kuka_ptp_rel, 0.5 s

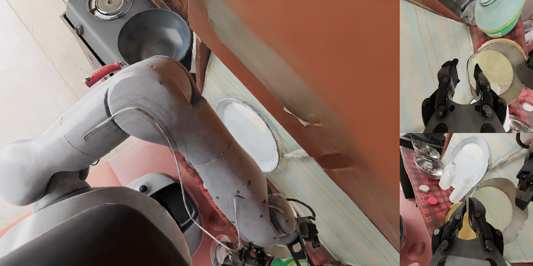R joints -141 -51 110 -129 -103 -19 -33, 266 -187 193, 65 75 -11, 65 -48 59, 4. L joints 141 100 -152 -92 7 3 -21, 369 -248 274, 33 -63 -70, -80 21 -57, 33. Camera 226 36 875, 15 20 -97, 80 -60 0

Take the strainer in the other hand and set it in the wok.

R: PTP_REL {A1 0.01, A2 -0.03, A3 0.01, A4 -0.03, A5 -0.06, A6 -0.04, A7 -0.04}
R: GRIP(0.0)
L: PTP_REL {A1 1.79, A2 -0.36, A3 -0.46, A4 1.14, A5 2.02, A6 -1.18, A7 -0.79}
L: GRIP(0.0)
